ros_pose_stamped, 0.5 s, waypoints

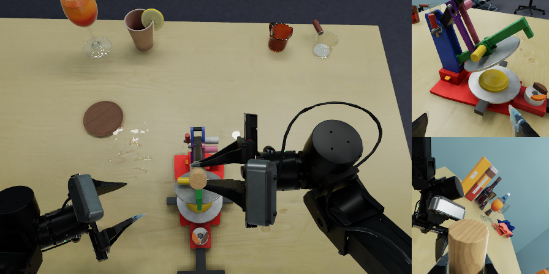R 316 -3 283, -3 100 0, 81 3 59, 24. L 319 135 112, 41 -87 -27, -90 -43 0, 68. Camera 158 -11 746, 42 0 -91, -1 -100 0
right_pose: {position: {x: 0.3156, y: -0.0025, z: 0.2827}, orientation: {x: -0.310, y: -0.634, z: -0.626, w: 0.332}}
right_gripper: {position: 0.0241}
left_pose: {position: {x: 0.3191, y: 0.1351, z: 0.1120}, orientation: {x: 0.674, y: -0.427, z: 0.508, w: 0.323}}
left_gripper: {position: 0.0677}

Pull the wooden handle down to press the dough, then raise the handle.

right_pose: {position: {x: 0.2462, y: -0.0021, z: 0.1826}, orientation: {x: -0.102, y: -0.700, z: -0.696, w: 0.121}}
right_gripper: {position: 0.0000}
left_pose: {position: {x: 0.3191, y: 0.1351, z: 0.1120}, orientation: {x: 0.675, y: -0.426, z: 0.508, w: 0.324}}
left_gripper: {position: 0.0689}
